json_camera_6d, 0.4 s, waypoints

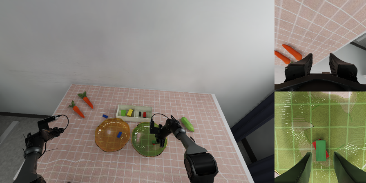R 130 322 868, -26 65 71, 6 -73 69, 35. L -509 252 788, -27 18 95, -90 31 -32, 36. Camera 903, 3 -68 -73
{"right": {"position": [0.130, 0.322, 0.868], "rotation": [-0.962, -0.225, -0.151, 0.062, -0.725, 0.686], "gripper": 0.035}, "left": {"position": [-0.509, 0.252, 0.788], "rotation": [0.354, 0.932, -0.076, -0.895, 0.314, -0.316], "gripper": 0.036}}

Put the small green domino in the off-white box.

{"right": {"position": [0.127, 0.337, 0.881], "rotation": [-0.963, -0.225, -0.151, 0.062, -0.726, 0.685], "gripper": 0.035}, "left": {"position": [-0.509, 0.252, 0.788], "rotation": [0.353, 0.932, -0.078, -0.895, 0.313, -0.318], "gripper": 0.036}}
